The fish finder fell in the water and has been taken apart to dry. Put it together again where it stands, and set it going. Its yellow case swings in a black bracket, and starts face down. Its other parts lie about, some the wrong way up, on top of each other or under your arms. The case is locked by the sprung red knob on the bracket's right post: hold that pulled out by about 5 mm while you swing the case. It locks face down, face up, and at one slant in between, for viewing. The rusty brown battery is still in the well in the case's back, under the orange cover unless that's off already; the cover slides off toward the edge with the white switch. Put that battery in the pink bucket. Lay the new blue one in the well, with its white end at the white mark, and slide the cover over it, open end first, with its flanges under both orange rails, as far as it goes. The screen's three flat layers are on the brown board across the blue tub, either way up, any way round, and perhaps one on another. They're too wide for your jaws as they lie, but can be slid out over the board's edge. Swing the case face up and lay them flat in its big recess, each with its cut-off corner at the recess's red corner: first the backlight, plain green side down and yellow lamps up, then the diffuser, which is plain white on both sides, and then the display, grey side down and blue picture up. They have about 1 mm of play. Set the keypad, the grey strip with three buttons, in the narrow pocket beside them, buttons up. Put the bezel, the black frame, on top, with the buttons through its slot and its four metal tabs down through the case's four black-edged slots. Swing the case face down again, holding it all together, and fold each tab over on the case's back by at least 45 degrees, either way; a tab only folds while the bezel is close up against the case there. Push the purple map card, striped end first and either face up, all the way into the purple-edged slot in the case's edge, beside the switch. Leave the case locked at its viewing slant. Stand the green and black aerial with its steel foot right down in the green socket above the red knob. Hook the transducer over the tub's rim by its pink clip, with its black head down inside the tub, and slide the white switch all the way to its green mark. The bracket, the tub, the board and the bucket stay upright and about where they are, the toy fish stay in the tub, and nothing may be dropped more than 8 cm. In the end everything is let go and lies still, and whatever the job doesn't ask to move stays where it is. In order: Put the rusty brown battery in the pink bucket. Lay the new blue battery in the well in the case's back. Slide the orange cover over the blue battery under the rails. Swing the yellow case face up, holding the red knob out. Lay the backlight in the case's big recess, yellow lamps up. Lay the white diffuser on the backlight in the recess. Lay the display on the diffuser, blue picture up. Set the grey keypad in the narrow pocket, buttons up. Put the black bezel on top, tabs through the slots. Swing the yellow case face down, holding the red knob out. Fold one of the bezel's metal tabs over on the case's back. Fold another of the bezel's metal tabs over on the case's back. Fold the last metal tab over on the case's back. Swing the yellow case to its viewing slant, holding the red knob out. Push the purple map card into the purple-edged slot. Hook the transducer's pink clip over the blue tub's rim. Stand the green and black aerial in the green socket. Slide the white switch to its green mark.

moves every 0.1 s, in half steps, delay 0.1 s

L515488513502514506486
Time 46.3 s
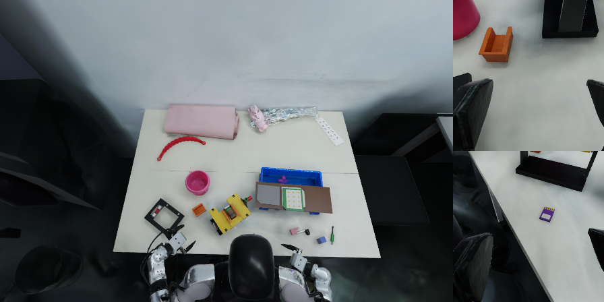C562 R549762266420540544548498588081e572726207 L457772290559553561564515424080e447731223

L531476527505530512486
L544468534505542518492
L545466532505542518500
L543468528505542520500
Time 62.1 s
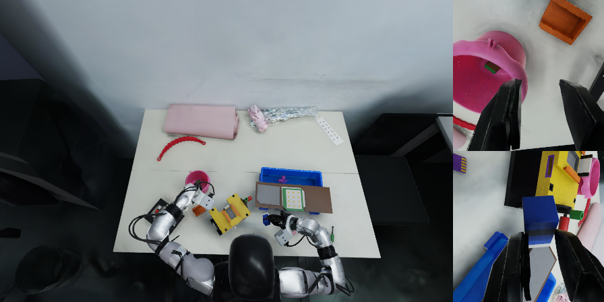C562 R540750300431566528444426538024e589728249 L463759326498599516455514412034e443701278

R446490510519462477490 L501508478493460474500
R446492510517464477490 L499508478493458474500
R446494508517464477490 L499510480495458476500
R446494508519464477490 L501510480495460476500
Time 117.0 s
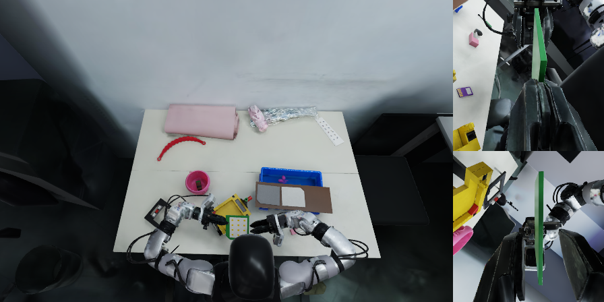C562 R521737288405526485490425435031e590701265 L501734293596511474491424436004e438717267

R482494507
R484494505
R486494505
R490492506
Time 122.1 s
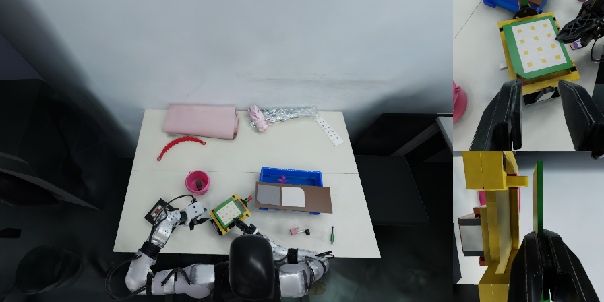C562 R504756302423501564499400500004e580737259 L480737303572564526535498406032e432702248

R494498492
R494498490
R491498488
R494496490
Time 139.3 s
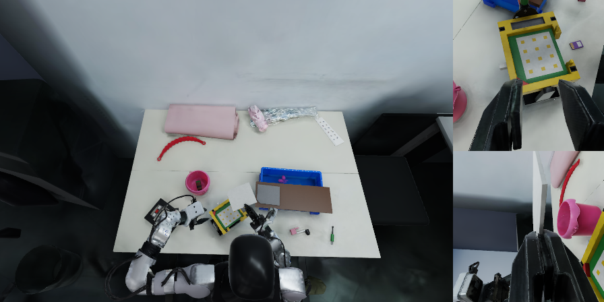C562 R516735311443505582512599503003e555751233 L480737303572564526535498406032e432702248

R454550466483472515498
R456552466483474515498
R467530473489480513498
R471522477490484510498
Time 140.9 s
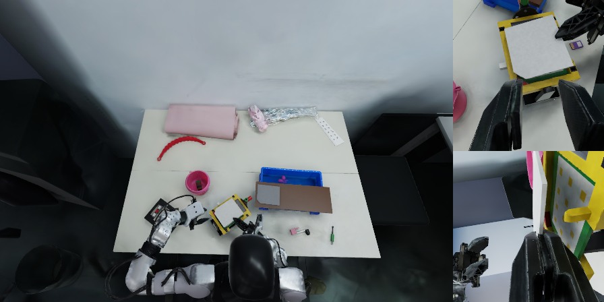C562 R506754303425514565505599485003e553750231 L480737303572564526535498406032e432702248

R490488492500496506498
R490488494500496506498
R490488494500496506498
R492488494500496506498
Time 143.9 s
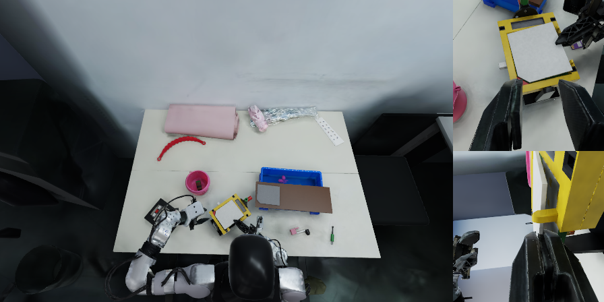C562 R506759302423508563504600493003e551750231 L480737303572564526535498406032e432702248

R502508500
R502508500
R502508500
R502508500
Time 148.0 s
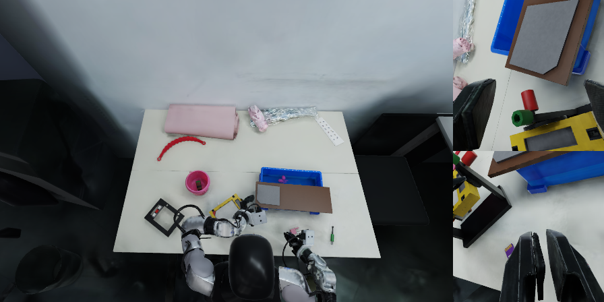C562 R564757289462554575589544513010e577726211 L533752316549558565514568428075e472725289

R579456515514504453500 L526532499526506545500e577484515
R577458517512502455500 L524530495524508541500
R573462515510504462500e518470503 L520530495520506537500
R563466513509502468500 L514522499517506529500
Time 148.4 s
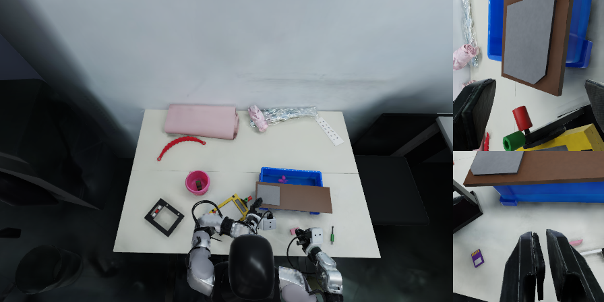C562 R573752291473557578596524515010e580722212 L536757315539560570497577436075e482724291

R544476508507504480500 L506510502513504519500
R540478508507502482500 L508506500511504516500
R536480506505502482500 L512504497511504514500
R538480506503502482500 L512506497511504514500
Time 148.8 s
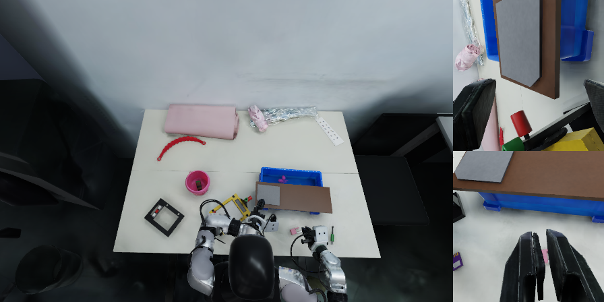C562 R578750293479557579598514515010e581720212 L538759315534560573488580441075e488723290

R534482504503502484500 L508506500509504512500
R532484505503502486500 L508502500508504510500
R530484503503502488500 L510500500506504508500e518476505
R528484505503502488500 L510498500506504508500e518474505
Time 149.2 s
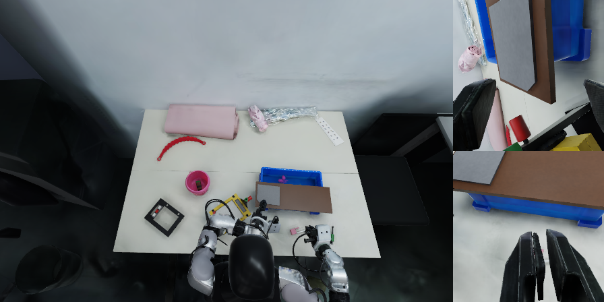C562 R582748293483558580599508515010e582719213 L539760316531559575482581444075e491721290

R526484503503502488500 L510500498504504506500
R526484503503502488500 L510504494504504506500
R522484503504502490500 L508500498506504504500
R520486503504502492500 L508496500506504504500e512482503
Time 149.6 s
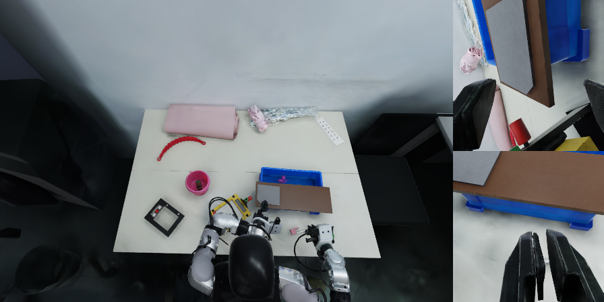C562 R583748294485558580599504515010e583718213 L540762315530559575480580444075e493719290

R516488501504502494500 L504494502504504502500e508480504
R516490501502502494500 L504496500
R514490499 L504498498
R514490499 L504494500
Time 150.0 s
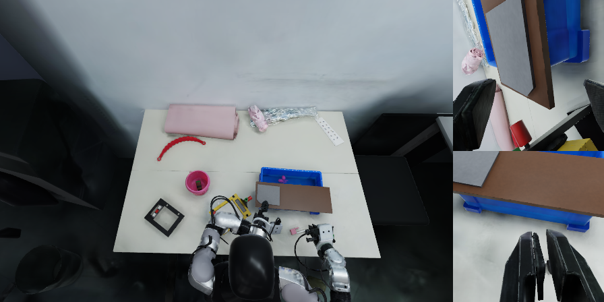C562 R584747294486557581599503515010e583718213 L540761315530559575479581445075e494717291

R510492500 L504494500
R506496500 L504496500
hold
hold
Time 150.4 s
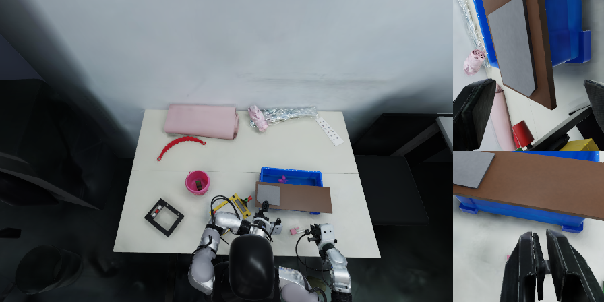C562 R585746294487557581599501514010e583718213 L540761315530558575478581446075e494717291

hold
hold
L513518521
L524536541500498500500
L526538551
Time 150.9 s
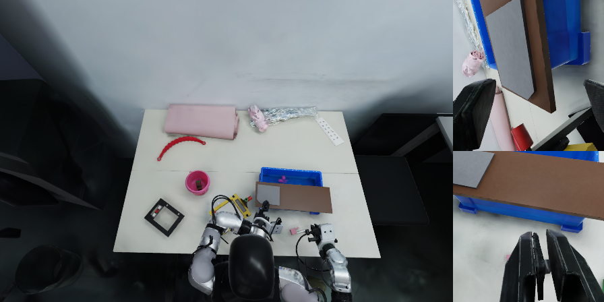C562 R585746294488557581599501514010e583718213 L542763317530559575478581445075e496716290

L516540541
L509538530
L503536518
L500534510
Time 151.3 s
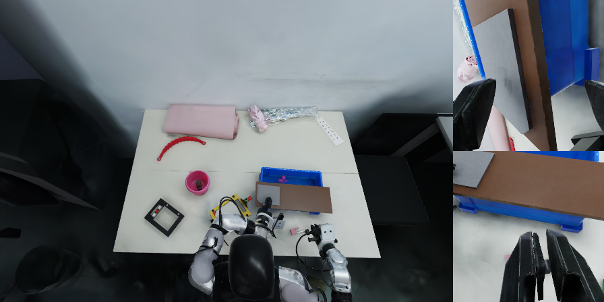C562 R585746294488557581599501514010e583718213 L545770322531559575478581445075e499717289

L496520508
L494514504
L493512480
L490512460
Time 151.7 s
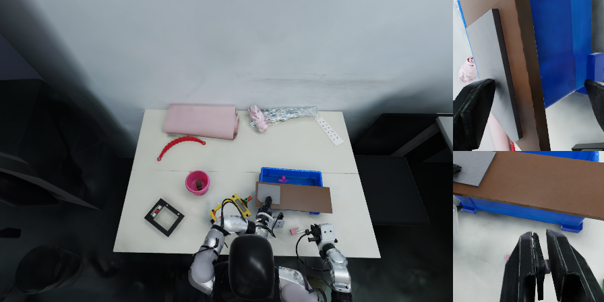C562 R585746294488557581599501514010e583718213 L546771323531556577479583448076e499719288

L488510446
L489510442494498502500
L494510456
L495510474
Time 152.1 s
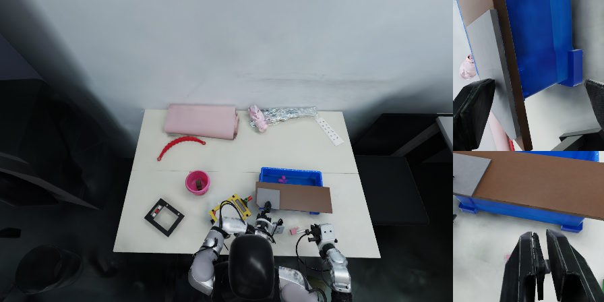C562 R585746294488557581599501514010e583718213 L544771316530555578480584449077e499722287

L497510486
L498492490
L496472490
L500470492508506494500
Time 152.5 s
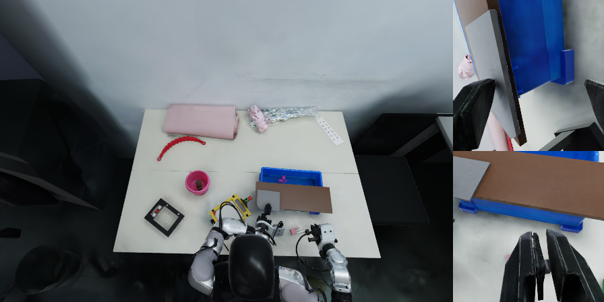C562 R585746294488557581599501514010e583718213 L545770313530558576479582446077e498723287

L500478498523510487500
L502490498533516483500
L506488500537518480500e482516499
L506488500537518480500e484516499
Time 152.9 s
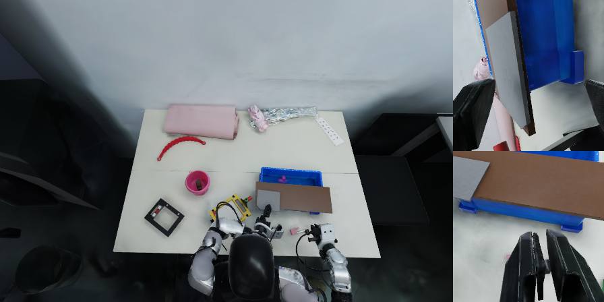C562 R585746294488557581599501514010e583718213 L544767314540542582483591462077e496725287

L504490498535518480500
L504490496535518480500
L504490496537520480500
L504490498537518480500
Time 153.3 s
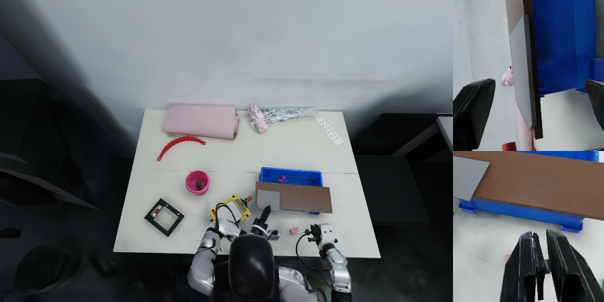C562 R585746294488557581599501514010e583718213 L545765313553516583493599486077e493728286

L504490498537518478500
L500492500525512487500
L500496500514508493500
hold
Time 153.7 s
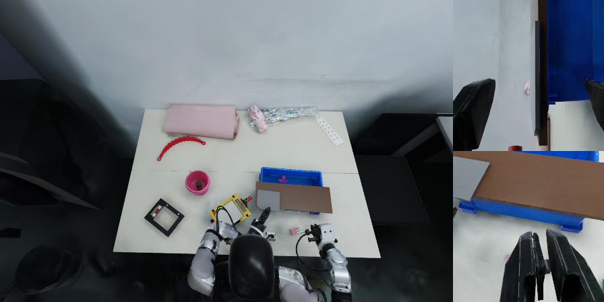C562 R585746294488557581599501514010e583718213 L546764313559501581500600499077e492730285

hold
hold
hold
L494498496488494509500
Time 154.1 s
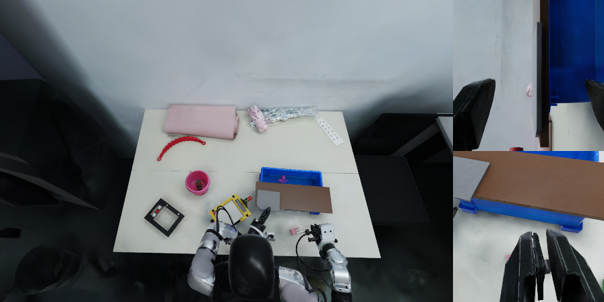C562 R585746294488557581599501514010e583718213 L546764314560500580500600500077e492730285

L490496492475488515500
L487496487465484520500
L485498485461484520500
L485496485461484520500
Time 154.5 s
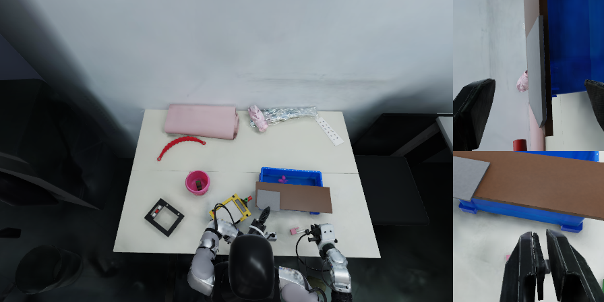C562 R585746294488557581599501514010e583718213 L543763312551521583490598481077e491727287

L485494485461484522500e502492504
L487494485463484522500e508492502
L487492485463484520500
L487494483461484520500
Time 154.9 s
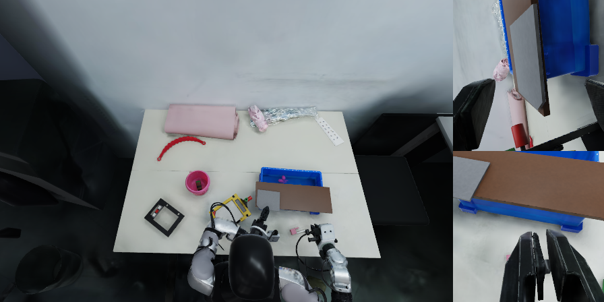C562 R586746294488557581599501514010e583718213 L541762310540542581482591462077e492725288

L487492483461484520500
L491496488473490513500
L495502488484494507500
L500504492492498500500
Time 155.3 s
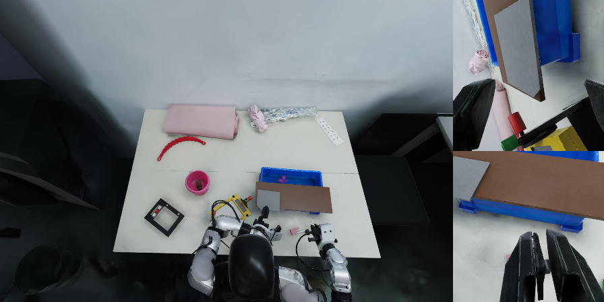C562 R586746294488557581599501514010e583718213 L539760309531556577478583448077e495722288

L500502494
L502502496
L502500496
L502500496
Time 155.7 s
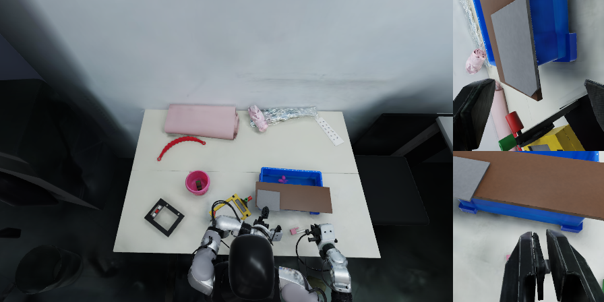C562 R585746294488557581599501514010e583718213 L539761308531557576478582447077e495722288

hold
hold
hold
hold
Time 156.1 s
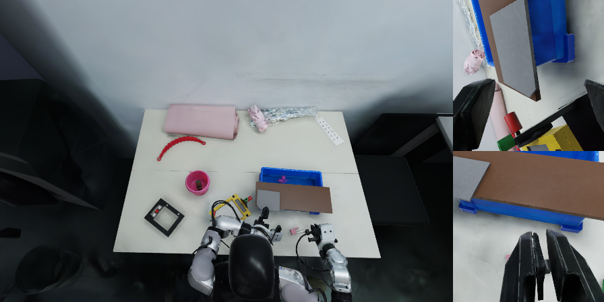C562 R586746294488557581599501514010e583718213 L540761308531558576479582446077e496721289

L511518522
L522536543
L526536555
L520540541
L513542525
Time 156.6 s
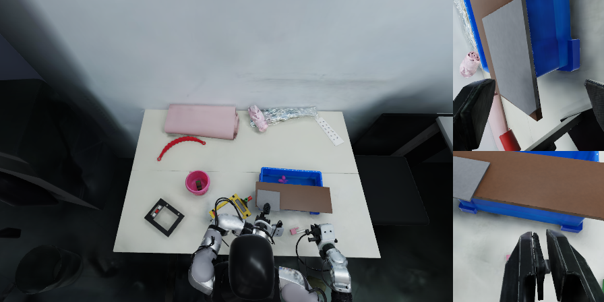C562 R586746294488557581599501514010e583718213 L543768315530559575479581445077e497719289

L507540516
L501536512
L500522506
L498514502
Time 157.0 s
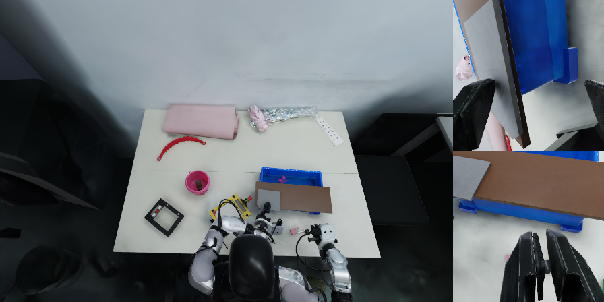C562 R586746294488557581599501514010e583718213 L544771317532556577480583448077e498720288

L495512488
L495512474
L493512476
L495510482
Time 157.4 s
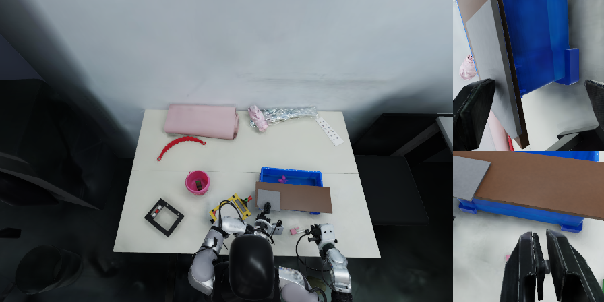C562 R586746294488557581599501514010e583718213 L544771315531555577480584449077e498721287

L498490490e504486504
L498472492
L500472494510506496500
L500480500525510487500
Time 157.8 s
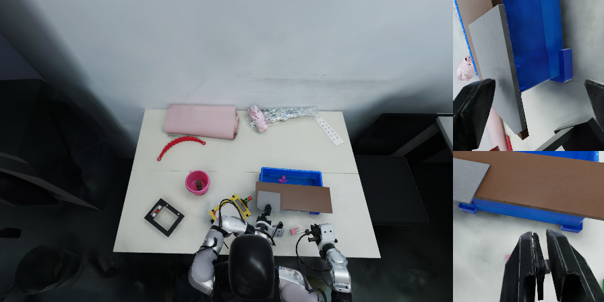C562 R586746294488557581599501514010e583718213 L544768313532556576479583448077e498721288

L502490500533516483500
L506488502537518480500
L506486502539518478500
L506486500539518478500
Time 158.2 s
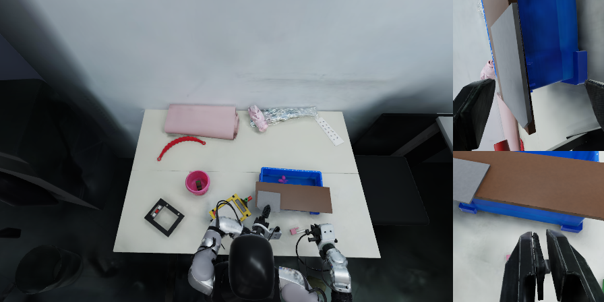C562 R586746294488557581599501514010e583718213 L544767313545534582486594469077e494725287

L506486500539520478500
L506486500539520478500
L506488500539520480500
L504488500537518480500
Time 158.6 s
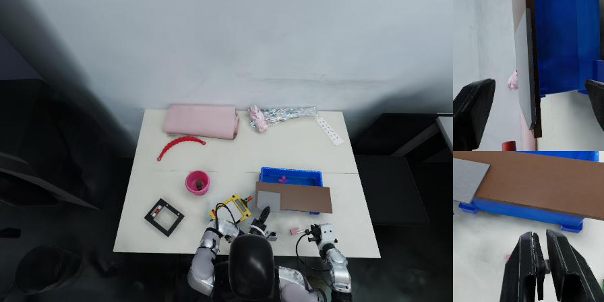C562 R586746294488557581599501514010e583718213 L544765314556510582496600491077e492728286

L504492500525514487500
L504494498514508493500
L502498498506504498500
hold
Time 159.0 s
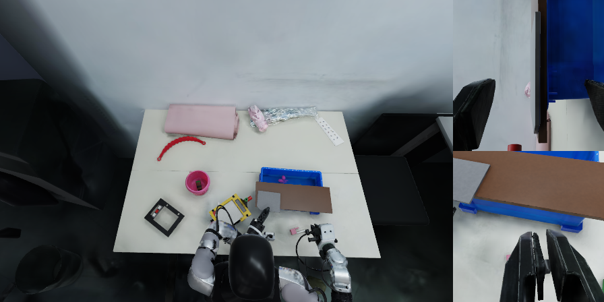C562 R586746294488557581599501514010e583718213 L545764314560501580500600499077e491730285

hold
hold
hold
hold
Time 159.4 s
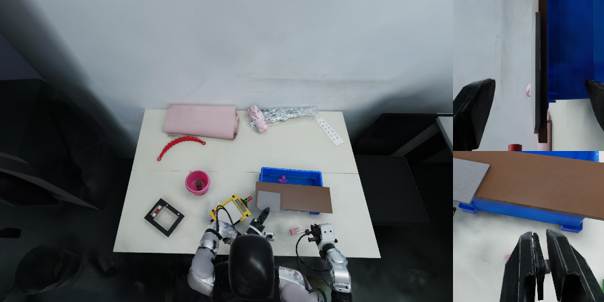C562 R586746294488557581599501514010e583718213 L545764313560500580500600500077e491730285

hold
hold
R500500500500500500522 L502498504500500500460
R500500500500500500522 L502498506500500500460
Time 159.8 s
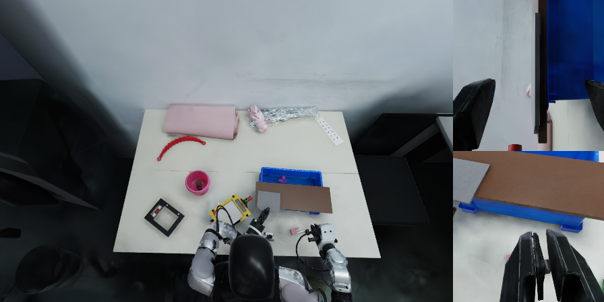C562 R586746294488557581599501514019e583718213 L545764313560500580500600500063e491730285

R500500500500500500513 L502498506500500500460
L500498504500500500460
L500500502500500500469
L500500502500500500486
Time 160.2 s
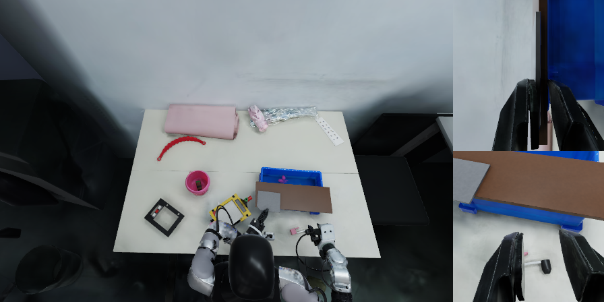C562 R586746294488557581599501514032e583718213 L545764314560499580501600500004e491730285

L496478496
L492456490
L483432483492508490500e455476526
L477424479485514481498e435472529
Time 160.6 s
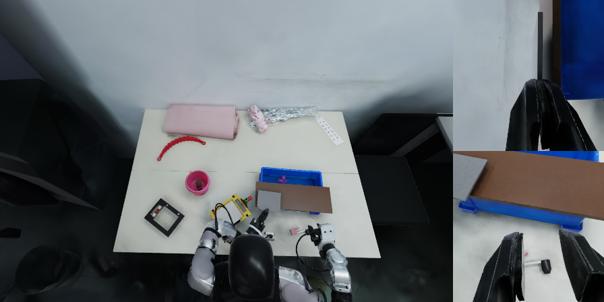C562 R586746294488557581599501514032e583718213 L543759313561501579501600498004e488727288

L485432481487514479498
L495428474485520475498
L489424478483520473498
L485436483485516477498e448470512
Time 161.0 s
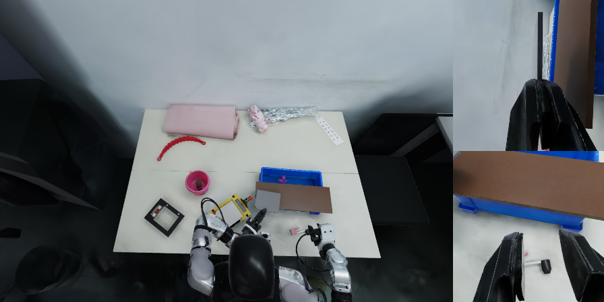C562 R586746294488557581599501514032e583718213 L539747311568500573512599489004e478722292

R490498504509494488500 L491436474479518475498e444470506
R478498509519490477500 L487428477475520475498
R471496513527484467500 L483418481471524473498
R467496515526482465500 L489424476465526474498
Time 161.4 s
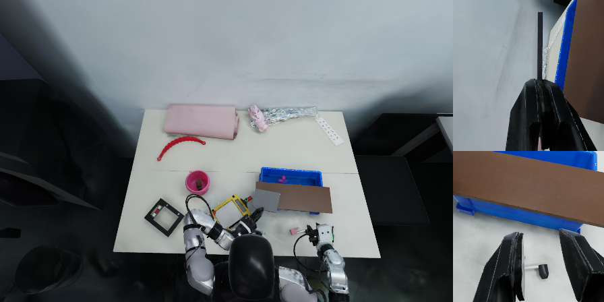C562 R583746295490551585598490518032e581720211 L536737309575501566522594474004e467713293

R465494516526482463500 L489438478461524478498
R463494516526482463500 L493444478459524480498
R463494516528482463500e488506493 L493452480457524484498
R461494514528482465500e492506496 L493456482455524486498
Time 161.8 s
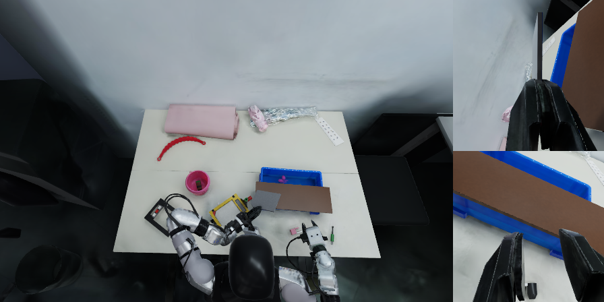C562 R578745297492540591591466523032e577723210 L533728307583508556526583450004e456702289

R461494514528482465500 L495460484456522490498
R461494514529482467500 L495462488458522490498
R460496512527482467500 L496466492458520492498
R458496510527482467500 L492468496458518492498
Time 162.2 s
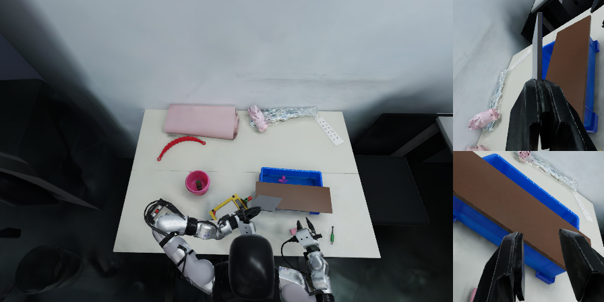C562 R573745300490527596579444524032e576725210 L531723305589517542521566428004e448695283

R458496510527482467500 L494470496456518494498
R456496510529480467500 L494472500456518496498
R456500508529478467500 L492472502456516496497
R454500506527478469500 L490472504458516494497
